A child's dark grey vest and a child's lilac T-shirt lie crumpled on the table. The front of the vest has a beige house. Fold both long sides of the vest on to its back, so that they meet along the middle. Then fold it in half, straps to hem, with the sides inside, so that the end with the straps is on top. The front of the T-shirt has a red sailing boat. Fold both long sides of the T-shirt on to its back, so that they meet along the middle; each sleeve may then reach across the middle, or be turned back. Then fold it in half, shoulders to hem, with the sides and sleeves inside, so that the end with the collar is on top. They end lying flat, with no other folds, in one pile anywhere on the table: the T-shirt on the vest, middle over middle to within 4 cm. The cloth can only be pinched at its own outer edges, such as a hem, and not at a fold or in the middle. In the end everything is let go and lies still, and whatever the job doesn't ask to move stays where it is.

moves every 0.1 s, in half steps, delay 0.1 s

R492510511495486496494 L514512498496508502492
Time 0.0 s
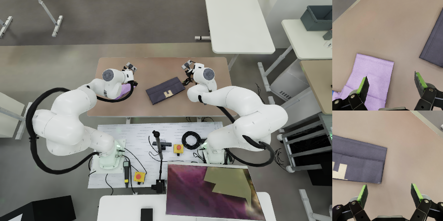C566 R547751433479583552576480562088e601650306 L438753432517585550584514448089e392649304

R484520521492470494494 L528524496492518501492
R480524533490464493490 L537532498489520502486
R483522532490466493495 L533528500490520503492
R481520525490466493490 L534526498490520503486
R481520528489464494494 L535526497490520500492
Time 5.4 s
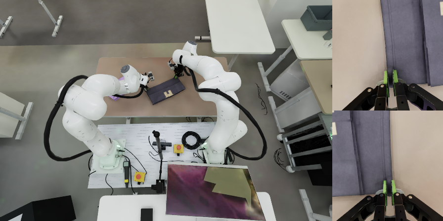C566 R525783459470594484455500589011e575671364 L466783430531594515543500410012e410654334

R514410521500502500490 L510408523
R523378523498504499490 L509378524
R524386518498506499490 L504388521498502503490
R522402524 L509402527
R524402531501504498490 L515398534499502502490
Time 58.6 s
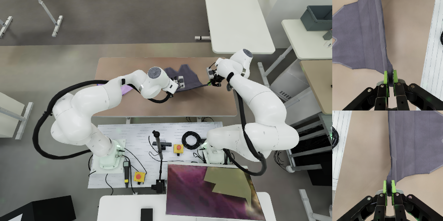C566 R584742410463592507476483596011e608655289 L517742394530593523523517404012e404650315

R516540447509502502490 L513540447509498502490
R512548454509500502490 L511546456509500502490
R512554461507500500490 L511554463506500502490
R510558470 L510558470506498502490
R511550476498500499490 L511552476
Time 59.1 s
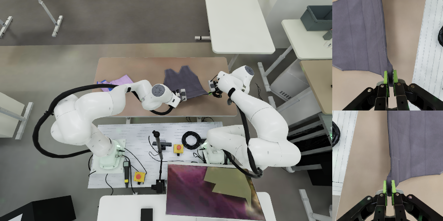C566 R587754399461591512477478595011e610660277 L519754383528592528523522405012e406650313

R508534483 L508534483
R508526489494500498490 L507526488503500500490
R507524490491500496490 L507524488
R507524490491500496490 L507526488503500500490
R504516495492500497490 L506520492
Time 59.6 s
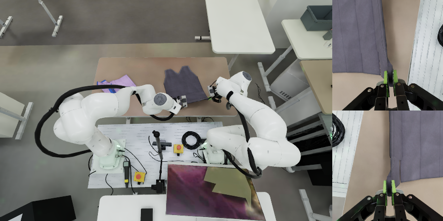C566 R588763394463592507476483596011e610659278 L521763378527591531523525406012e409651316

R504512495494500498490 L504514495
R504512495494500498490 L505512494502500501490
R504508498 L504508495
R504508498497500498490 L505510496
R505510496494500498490 L506510495
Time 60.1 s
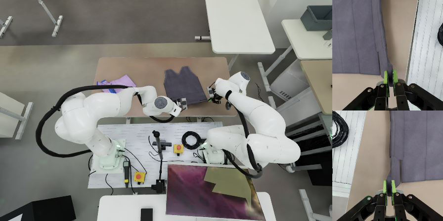C566 R588767393464593503476487596011e609658281 L521766376527591532523526406012e411651317

R505512496492502497490 L506512495
R504504501 L505506496
R503504500
R503504500
R503504500
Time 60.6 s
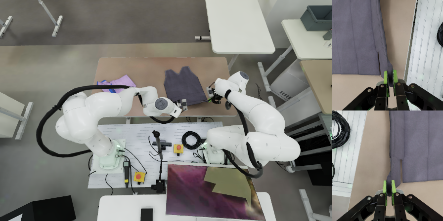C566 R589768392464593501476490597011e609657282 L521768375527591532523526406012e411651318

R503504500
R503502500
hold
hold
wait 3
R501500498500498500519 L500498500503500500520
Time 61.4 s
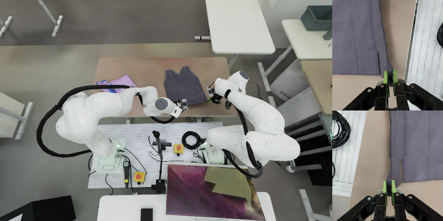C566 R589768392465594500477491597011e609657283 L522768375527591532523526406012e411651318

R503498500500498500519 L498498499503500500520
R508474503500502500519 L484470508500500500519
R512444511502506501511 L468442516497500500510
R506450515498514499500 L458450536
R498480519495522496500 L460484543496502502500
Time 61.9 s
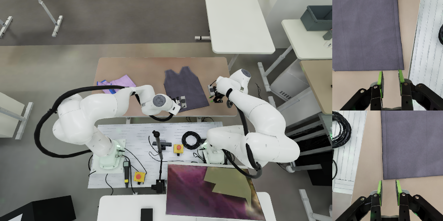C566 R591763393465594500480492598030e608657282 L518760378527591532523526406032e408650314

R491506526495524494500 L465508556493502502500
R491502531496524495500 L465498559494502501500
R494496528498524496500 L467488553496500502500
R494496528497524498500 L464492551496500502500
R492500527495524496500 L463492555494502501500
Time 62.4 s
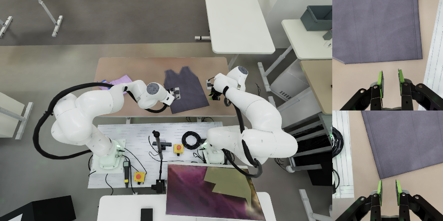C566 R590763398470595502501498600030e605655286 L508759393526592528523523405032e405650315

R493500530495524496500 L463496555
R493498530496524495500 L466496555494502501500
R491496528498524496500 L469494554
R491496528496524495500 L468494556494500501500
R491498528496524495500 L465494556496500502500
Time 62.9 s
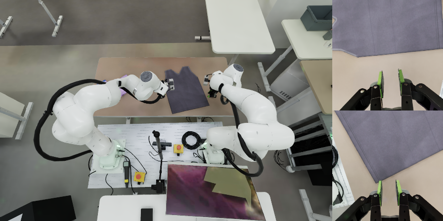C566 R588765404476597503523503597030e602653293 L499758407525594524522519404032e404650318

R493500530495524496500 L466496555495502504500
R493498530496524495500 L468494556496502502500
R494498528496524495500 L466494555494502501500
R494498528496524495500 L465494556494500501500
R495498529495524496500 L466494555
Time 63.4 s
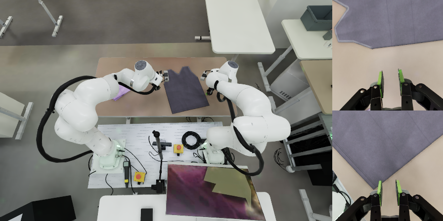C566 R587767410481598503545506589030e600651301 L489757422524595521521516404032e405651324

R494498531496524495500 L469494554496502502500
R493496530496524495500 L466496555494502501500
R492498527496524495500 L466494557494502501500
R495498529496524495500 L466492557494502501500
R494498531496524495500 L467494553
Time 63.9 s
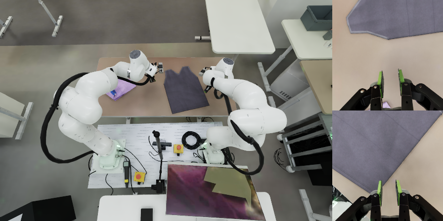C566 R586768416486599501564508577030e598650308 L480755437524596517521512403032e407653330

R493498530496524495500 L468494556494500501500
R494498528496524495500 L466494557
R494500528498524496500 L466494557493502502500
R494500528499524494500 L466494555495502504500
R495500526502524494500 L468494556494502501500
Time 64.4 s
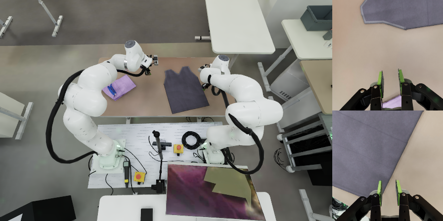C566 R584770422490600499580508560030e597650317 L471754452522597513520508402032e409656339

R494502528500524493500 L468492559497500500500
R494502528501524496500 L465494556494500501500
R495502529499524494500 L465492556493502502500
R494502528502524494500 L466492557494502501500
R492502527500524493500 L465492559496500502500
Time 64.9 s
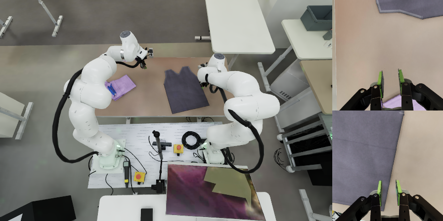C566 R583773428496600499591504541030e596650323 L461753467522597509520504402032e411661349

R495498519502514497500 L483496532
R498496519501512498500 L487496528
R498494516501514498500 L484496528497502500500
R494496518501514496500 L475496536
R496496512500508497500 L486496522
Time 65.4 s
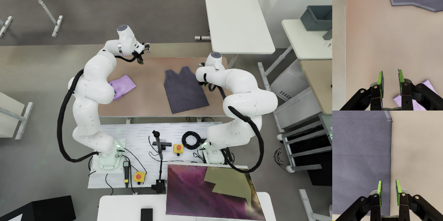C566 R582774431499600499596501527030e596651328 L455752477521598506520502402032e411666357

R500492507 L496496515
R499490504 L493496512497500500500
R498490506 L485498519
R498490506 L489498517
R499494502 L494496511
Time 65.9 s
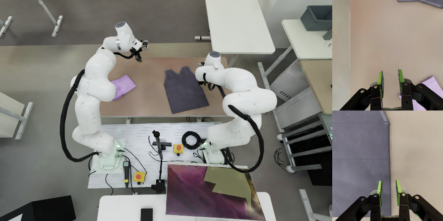C566 R582774432500600499597500525030e596651329 L452751481521598505520501402032e411670362

L496496509499500502500
L490498513
L492498514
L495498506
hold
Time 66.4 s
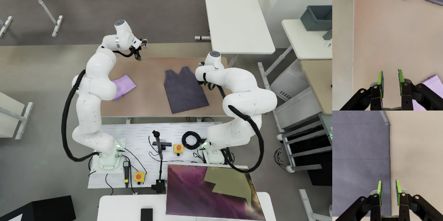C566 R582774432500600499597500525030e596651329 L451751484521598505520500402032e411672364

hold
hold
R499514502502502501500
R499526502
R498534503501504498500
R496522505
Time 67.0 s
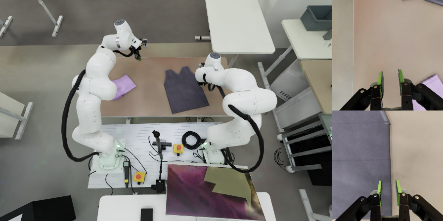C566 R582777432499600500597501524030e596651330 L451751484521598505520500402032e411672364

R499514504
R500512503
R502518501
R500520503
R500516503
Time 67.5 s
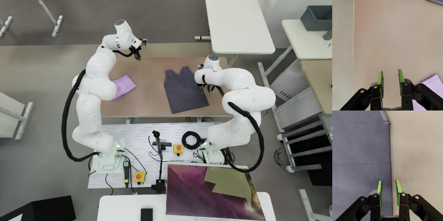C566 R582781432500600500597500523030e596652333 L450751484521598505520500402032e411672364

R500512503
R500508503500500500469
R500504503500500500469
R500504503500500500472
R502502501500500500482
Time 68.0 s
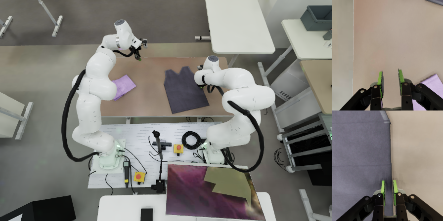C566 R581783432500600500597500523014e596652334 L450751484521598504520500402032e411672364

R502502501500500500488
R502502501500500500488
R499502502500500500488
R493458500
R484414498
R464390488499500494490
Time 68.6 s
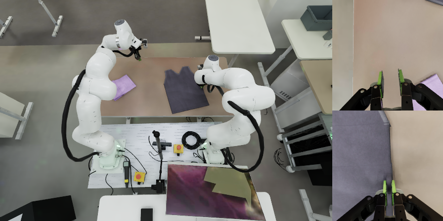C566 R581778433500600501597500523011e596652333 L450751484521598504520500402032e411672364

R450404480501500488490
R441440482502500484490
R442454484503502482490
R442474484503502482490
R442486484503500482490
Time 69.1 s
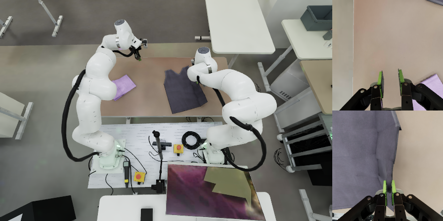C566 R567759430511599503597489523011e593650321 L450751484521598504520500402032e411672364

R444502485502500484490
R444510488504502485490
R446524489504502485490
R450530487505502484490
R459536491504502485490
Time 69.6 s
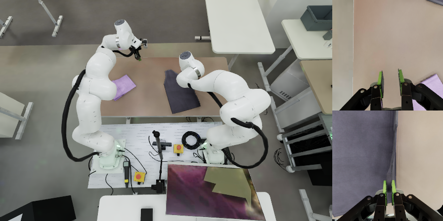C566 R552762426524597506594475523011e590651325 L450751484521598504520500402032e411672364

R471532495501500488490
R480526497502500491490
R488512499502502494490
R490512497501502496490
R494514498501500496490
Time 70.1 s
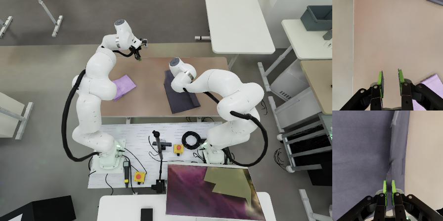C566 R546769424532594508592467522011e587653332 L450751484521598504520500402032e411672364

R491518498
R492516497501500496490
R494518495
R492522497500502497490
R491526496
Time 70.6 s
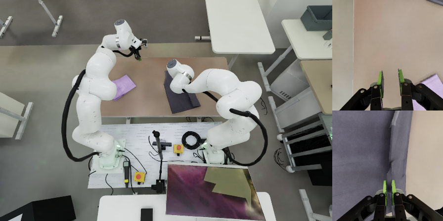C566 R544771424535593509591464522011e587653335 L450751484521598505520500402032e411672364

R492524494500500497490
R494518495
R498510496
R500506497
R500506497
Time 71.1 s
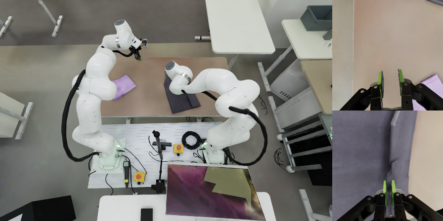C566 R543773424537593509590462522011e586654337 L450751484521598505520500402032e411672364

R498506496
R498506496
R500506497
R498506499
R498506499
R498504499
R498504499
R498504499
R498504499
R498504499
R498504499
R498504499
R498502499499502502519
R497500498499502502519
R479474494499500504519
R465444493500498507511
R448448486497500510500
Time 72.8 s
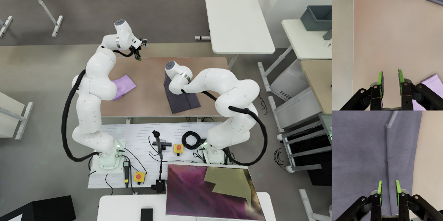C566 R540772423534594508591465522029e586654337 L450751484521598505520500402032e411672364

R446480482495500514500
R442506486494500518500
R443502489495500519500
R444496485497498518500
R442500484497498518500
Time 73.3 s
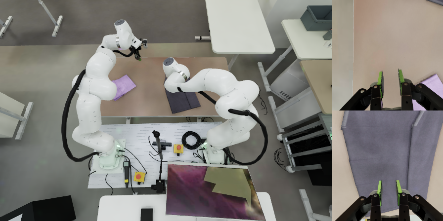C566 R525769419519598504595480522030e585654336 L450751484521598505520500402032e411672364

R469502491497500510500
R475504496498500509500
R469506494498500509500
R464508491499498512500
R482502494498498506500
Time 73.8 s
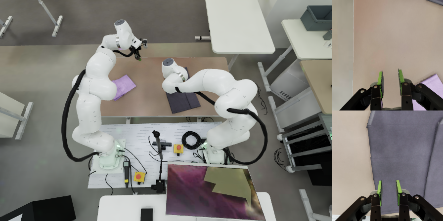C566 R515771417508600502597492523030e584654337 L450751484521598505520500402032e411672364

R487500498499498504500
R485500496499500504500
R482502497500500507500
R487502498
R490502497500498503500
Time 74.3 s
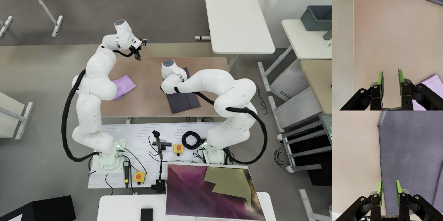C566 R511773415503600500597497523030e584655338 L450751484521598505520500402032e411672364

R487502498499498504500
R487500498
R491498498
R496496499
R499496502
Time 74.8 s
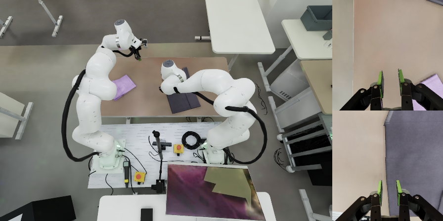C566 R508774414500600499597500523030e584655339 L450751484521598505520500402032e411672364

R500496503
R500494503
R502494504
R503494502
R503496500
R501496498
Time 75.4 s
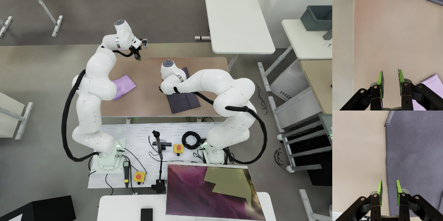C566 R508774415500600500597500523030e583655339 L450751484521598505520500402032e411672364

hold
hold
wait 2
R498514499499502502500
R498528496
R495534496500502503500
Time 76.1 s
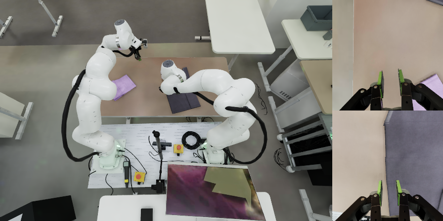C566 R508776414500600499597500523030e583655340 L450751484521598505520500402032e411672364

R496522499
R497514500
R499514502
R498518503
R498518503
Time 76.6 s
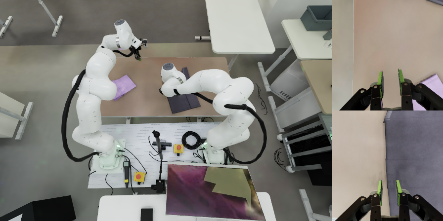C566 R508780414500600500598501522030e583656342 L450751484521598505520500402032e411672364

R499516502
R499514502
R497510500500502500469
R496504502500502500469
R498502503500500500472
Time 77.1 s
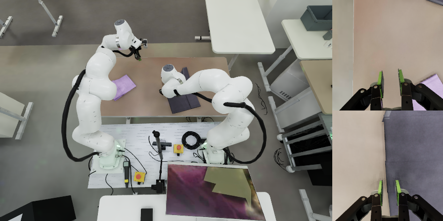C566 R508783413500600500598500521023e582657343 L450751484521598505520500402032e411672364

R499502504500500500482
R499502502500500500488
R497502500500500500488
R499502502500500500488
R508460503
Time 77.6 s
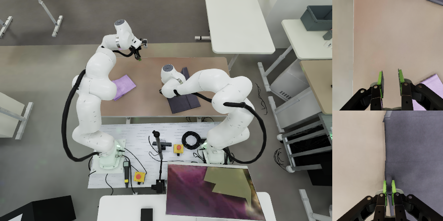C566 R507783414500600500598500521011e583657342 L450751484521598505520500402032e411672364

R516416505
R538390503498498506490
R549402502496498512490
R561440509495500516490
R563456510495500516490
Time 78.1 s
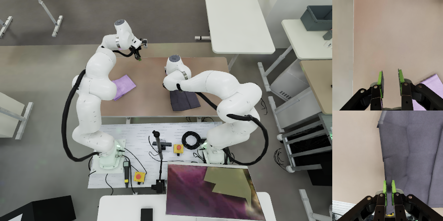C566 R515763416494600499598506521011e586652330 L450751484521598505520500402032e411672364

R561478506495500516490
R561488509497500518490
R560504508497498518490
R558510509498498516490
R554522508496500515490
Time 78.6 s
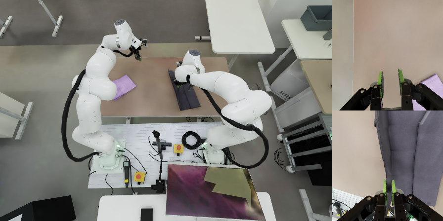C566 R531759419480598495596521521011e590651322 L450751484521598505520500402032e411672364

R550530510498500516490
R541538509498500516490
R530536507499500512490
R519530505498500509490
R510514503
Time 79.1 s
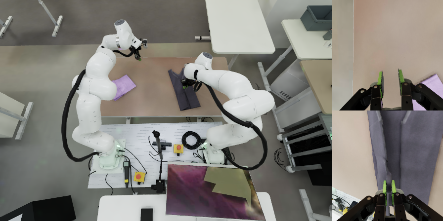C566 R543768422468595492592533520011e593651325 L450751484521598505520500402032e411672364

R509514502499500504490
R507516500500500503490
R507520500501500506490
R507518500
R508522499
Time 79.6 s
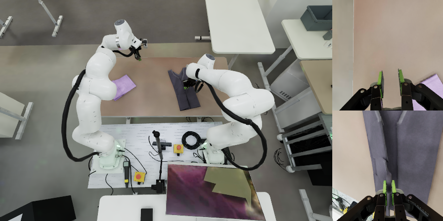C566 R544770422464593492591536520011e593651327 L450751484521598505520500402032e411672364

R508524499499498502490
R511528498
R511524498
R507516498
R504510495
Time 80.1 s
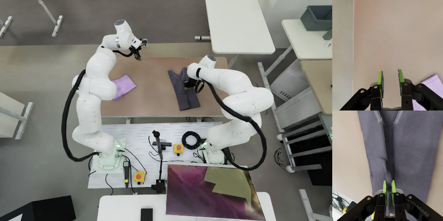C566 R546773423463593492590538520011e593651329 L450751484521598505520500402032e411672364

R502508497
R502508497
R502508497
R502508497
R502508497
R502506497
R502506497
R502506497
R501506498
R501504498
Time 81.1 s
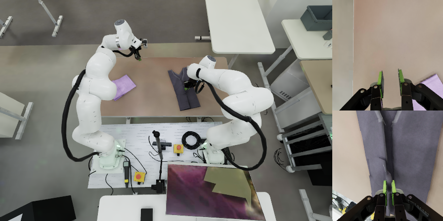C566 R546774423463593492590537520011e593651329 L450751484521598505520500402032e411672364

hold
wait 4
R500500500499500502519
R502498501499500502519
R509470512503494502519 L521508499
R514438528508486503511 L541516496500502497500
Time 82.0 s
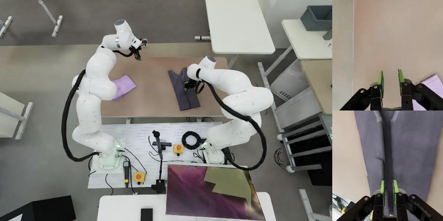C566 R547774423464593491590537521024e593651330 L451751484521598504520500402032e411672364

R510444520503490502500 L534514498
R504478528505482504500 L529512502501500496500
R499502544511472506500 L533510500
R497496563512466507500 L552518497501500496500
R500490560514466505500 L552522497501500496500
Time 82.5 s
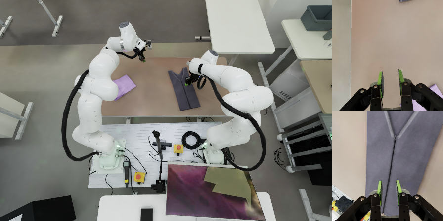C566 R549769431463593492583537541030e594652333 L461754483524597504519500402032e414673365

R498490556514466505500 L546520500500500493500
R499492557514466505500 L544516498
R501494558511466506500 L548518499501500496500
R501492558511466506500 L551518499
R499490557514464505500 L548518499501500496500
